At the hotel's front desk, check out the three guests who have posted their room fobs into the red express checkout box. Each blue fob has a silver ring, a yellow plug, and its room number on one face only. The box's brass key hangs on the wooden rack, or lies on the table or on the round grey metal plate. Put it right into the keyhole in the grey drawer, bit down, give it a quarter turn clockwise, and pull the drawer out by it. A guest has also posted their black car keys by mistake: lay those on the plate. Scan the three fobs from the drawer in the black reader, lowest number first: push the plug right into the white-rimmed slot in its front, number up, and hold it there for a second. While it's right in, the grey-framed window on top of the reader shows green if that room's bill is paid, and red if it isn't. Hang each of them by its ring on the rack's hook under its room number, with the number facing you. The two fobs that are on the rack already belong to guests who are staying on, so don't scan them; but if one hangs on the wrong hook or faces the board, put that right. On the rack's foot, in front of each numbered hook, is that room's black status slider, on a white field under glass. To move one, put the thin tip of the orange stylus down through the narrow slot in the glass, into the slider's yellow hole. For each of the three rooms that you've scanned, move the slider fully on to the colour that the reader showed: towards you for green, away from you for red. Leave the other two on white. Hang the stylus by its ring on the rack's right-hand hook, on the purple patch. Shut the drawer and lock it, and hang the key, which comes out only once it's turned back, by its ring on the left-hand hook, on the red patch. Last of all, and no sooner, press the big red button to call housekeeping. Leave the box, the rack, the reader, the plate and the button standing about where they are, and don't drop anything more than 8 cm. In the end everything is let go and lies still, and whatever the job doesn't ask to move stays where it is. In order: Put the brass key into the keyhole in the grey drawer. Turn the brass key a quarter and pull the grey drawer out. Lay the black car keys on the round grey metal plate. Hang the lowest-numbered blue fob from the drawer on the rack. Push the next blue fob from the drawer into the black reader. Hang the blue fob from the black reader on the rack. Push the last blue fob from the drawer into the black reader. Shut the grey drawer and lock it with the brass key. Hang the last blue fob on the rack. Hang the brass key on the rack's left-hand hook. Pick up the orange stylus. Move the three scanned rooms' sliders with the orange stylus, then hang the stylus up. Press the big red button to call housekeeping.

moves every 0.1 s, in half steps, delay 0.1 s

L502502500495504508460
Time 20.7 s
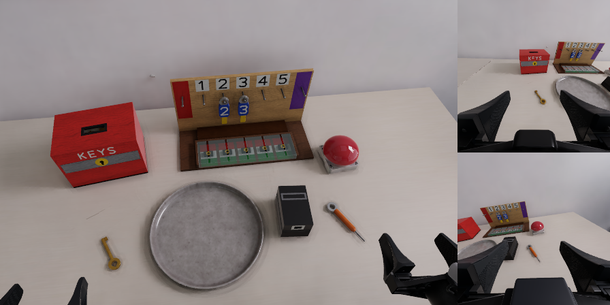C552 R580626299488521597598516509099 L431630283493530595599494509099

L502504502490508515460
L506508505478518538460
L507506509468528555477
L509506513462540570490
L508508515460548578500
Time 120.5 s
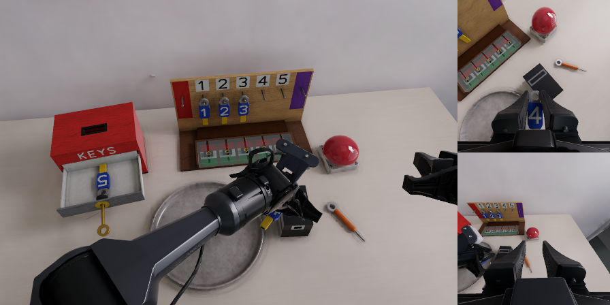C552 R581597320493549587600501508032 L540645326529587539577503436024

L632540387498542500490
L630552395498538498490
L609568415498530498490
L595574434499524494490
L560570460499514494490
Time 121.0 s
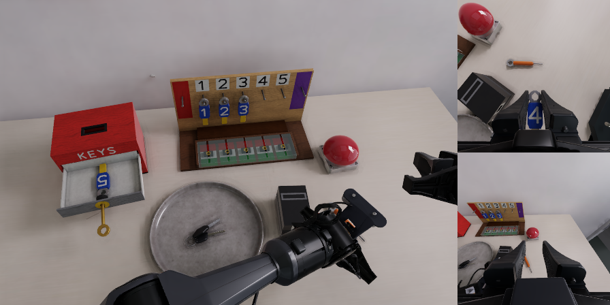C552 R581597320493549587600501508032 L564658306538588529558502419024

L536564480498508496490
L521548490
L513536493
L511522493
L509516491
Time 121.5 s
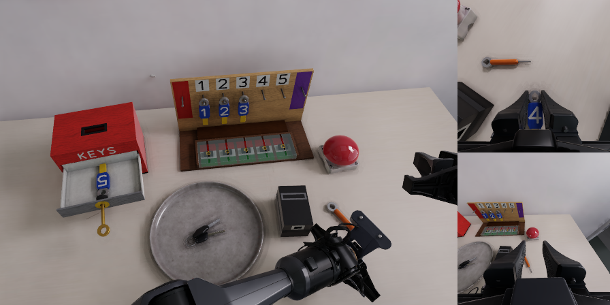C552 R581597320493549587600501508032 L567668304540587528556501417024

L507510491
L507506491
L505504490
L505502490
L505502490
L505502490
L505502492
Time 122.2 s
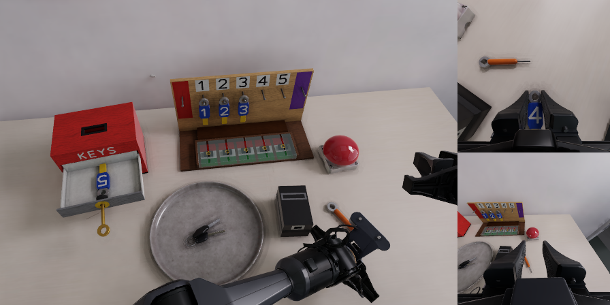C552 R581597320493549587600501508032 L568669304540587528556501417024

L503502494
L502500496
hold
hold
hold
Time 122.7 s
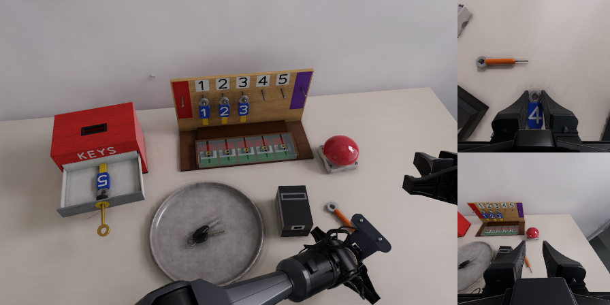C552 R581597320493549587600501508032 L568670303540587527555500417024

hold
R500500500500500500512 L500500500500500500518
R500500500500500500513 L500500500500500500518
R500500500500500500506 L500500500500500500514
hold
hold
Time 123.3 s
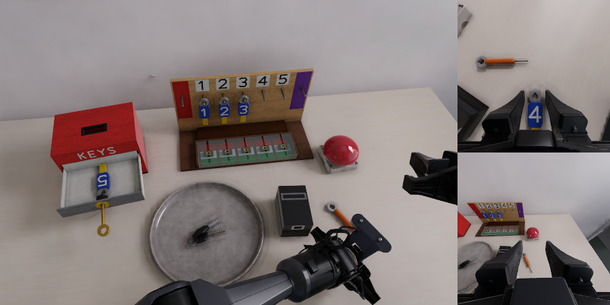C552 R581597320493549587600501508044 L568669303540587527555500417040

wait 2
L500498500
L500496500
L500476500
L498456500
L483426504
L471402509500498502500
R498508502498502504500 L435388521499496506500
R498516504493502505500 L400388532497494510500
R489550509478506518500 L369392537497494512500
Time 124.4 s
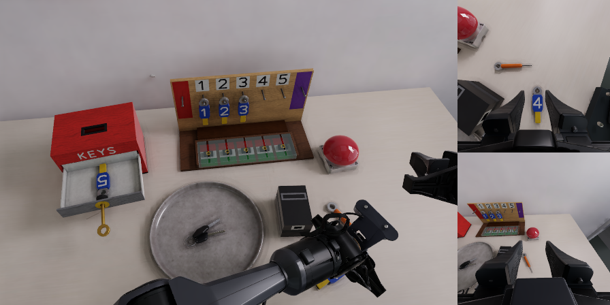C552 R581597320493549587600504506044 L562651305539588528555501417040

R483584510463510526500 L356396535495494514500
R473628507440520540500 L362408552499486506500
R466658500425526548500 L370416569502476498500
R461668486416534550500 L383428598509464487500
R459668472415538547500 L391434617514458479500
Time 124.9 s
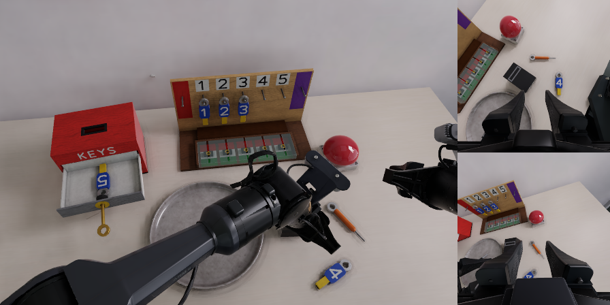C552 R576618321488575565595528486044 L536631318535588533565503424040

R458658455413542543500 L401438616516458478500
R458652443411546539500 L410440609518460478500
R457636429410548533500 L432452577514470483500
R458626419409550529500 L452466551511480489500
R461606415413548521500 L473480525507490495500
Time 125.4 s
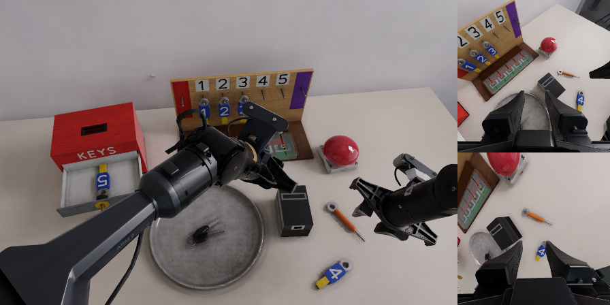C552 R569647313478596517573528438044 L520622337537579549581499442040

R465592414420544516500 L485488512504494498500
R473564429439534510500 L489492507
R480542442455522505500 L489492507
R488524461472512503500 L489492505
R493514471482504502500 L491492505
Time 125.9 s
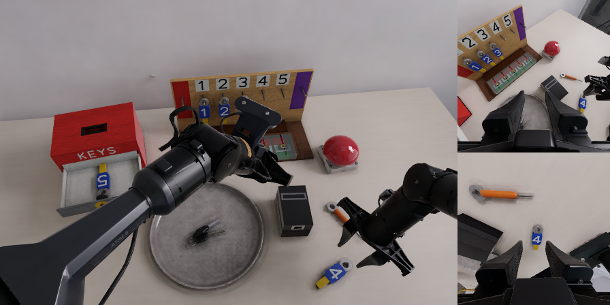C552 R565659303472595489555507417044 L519621338536578551582499443040

R494510477488500501500 L491494505
R496508479490500501500 L494496503
R496508479490500501500 L496498502
R496508479490498501500
R498508482492498501500
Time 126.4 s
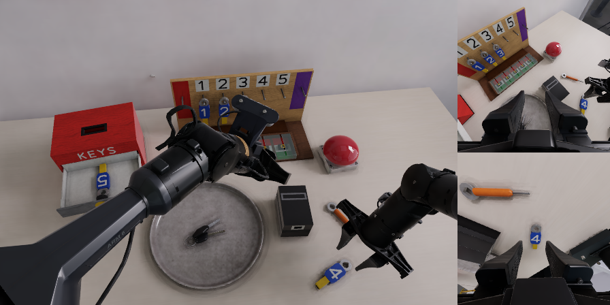C552 R564660302472595487554504416044 L518620339536578552583499444040

R497504488494498501500
R499502494
hold
hold
hold
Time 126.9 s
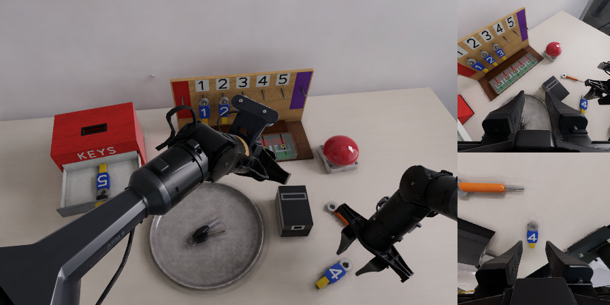C552 R564660301471594484554502416044 L518620339536578552583499444040

hold
R496508500
R492514499
R484532496502502498500
R478546496
R480550498
R484546500
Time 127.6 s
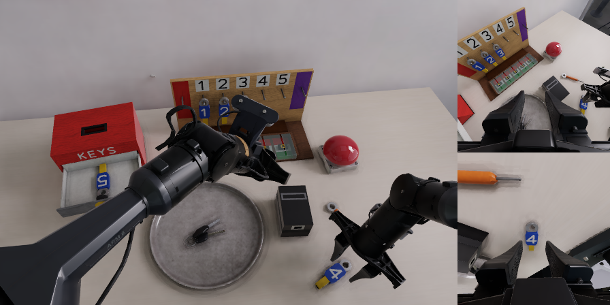C552 R561666298472594482554501416044 L518620339536578552583499444040

R491532505
R495522506
R497512506
R499506506
R501504506
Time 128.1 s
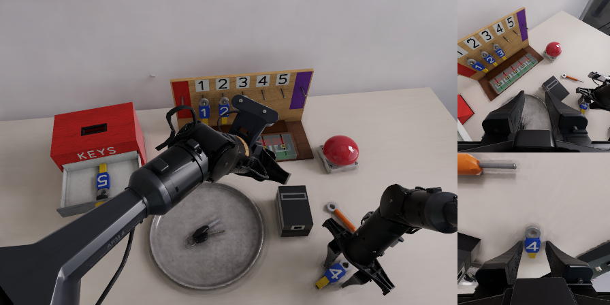C552 R559671298472594483554501416044 L518620339536578552583499444040

R501502506
R501502506
R501502506
R502502504
hold
hold
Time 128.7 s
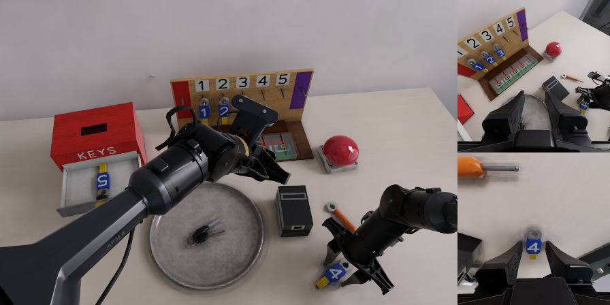C552 R559671298472595484554502416044 L518620339536578552583499444040

hold
hold
R500500500500500502460 L487504507498496500500
R500500502500500500460 L472508513498492500500
R500500500500500500472 L433520529496480502500
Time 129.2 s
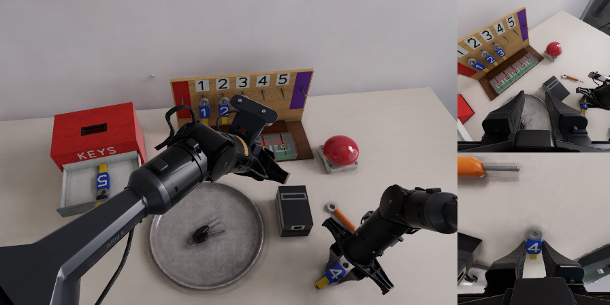C552 R559671298472595485554502416027 L516621340535578552583499445040

R500500500498500500474 L399528542494472501500
R500500502498500500474 L364538548492462503500
R500500500500500500474 L344542548492456503500
R500490500 L335544539492454503500
R500482500 L332542531492454503500
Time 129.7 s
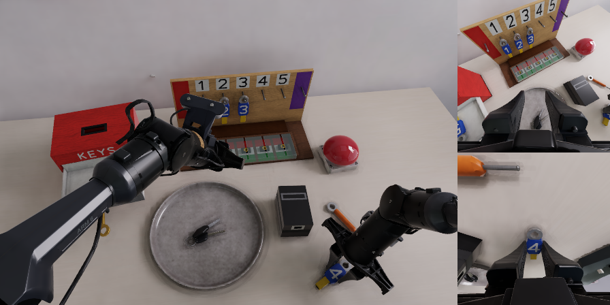C552 R559671298472595484554502416027 L488628349519582555595499469040

R500462500 L331542517492454503500
R500442502 L330542506492452501500
R500434502504490500490 L330544492492452501500
R500438498506480499490 L331544482492452501500
R501458494514452497490 L344540474492456501500
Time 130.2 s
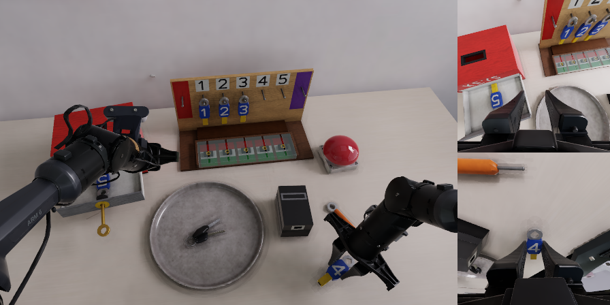C552 R559663298472594484557503418027 L451637350498585552600499504040

R499474490521430496490 L359538467492458501500
R499488492524408497490 L400528471494470499500
R499492494526398497490 L434518479496480500500
R498494498528392497490 L469508491498490500500
R498492502528392497490 L488504497
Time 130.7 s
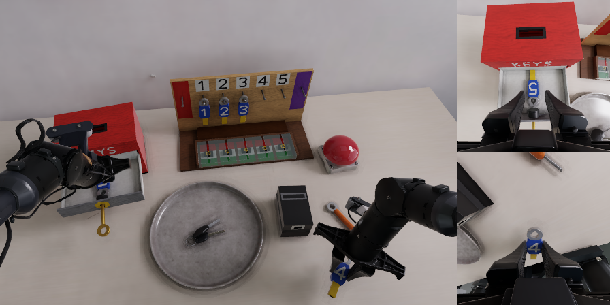C552 R558661295483597483593510464027 L430643344488587547597500525040

R496494504528392497490
R495494506526392497490
R493494507526390497490
R493492507525390495490
R489492507523390494490
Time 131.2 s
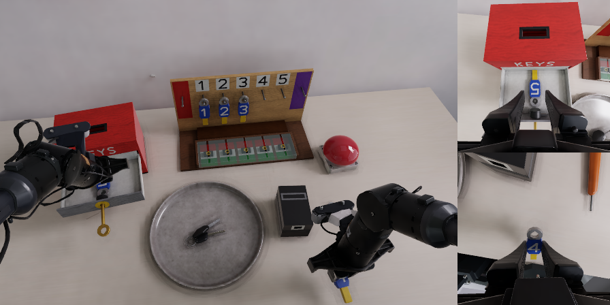C552 R557661294496599489591508540027 L430643344487587547597500526040

R489490509523390494490
R485490510521390494490
R483488510521390492490
R481486512519392492490
R479484512519392490490
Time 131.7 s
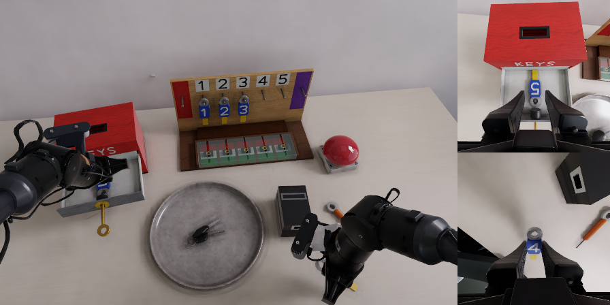C552 R554660294505600501537498593027 L430643344487587547597500526040

R477484512519390490490
R473484511519390488490
R471486509517390488490
R471488507518392486490
R469492505516392484490
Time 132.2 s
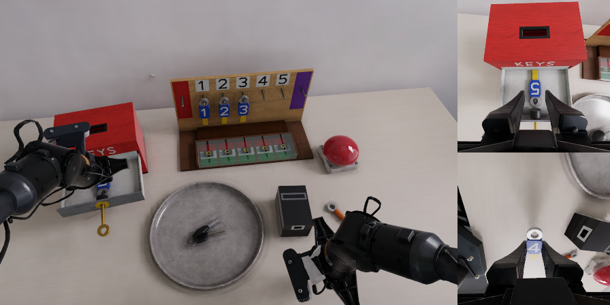C552 R550659295508599514462490592027 L430643344487587547597500526040

R470494503516392484490
R468496501516392482490
R466498498514392481490
R466498496514394481490
R466498494514398481490
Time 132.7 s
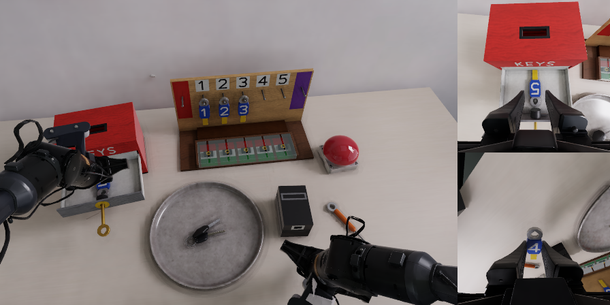C552 R544660295505596526409494540027 L430643344487587547597500526040

R472498501512418483490
R479496508511436487490
R488496519509462493490
R497496528504478496490
R501498528502490500490
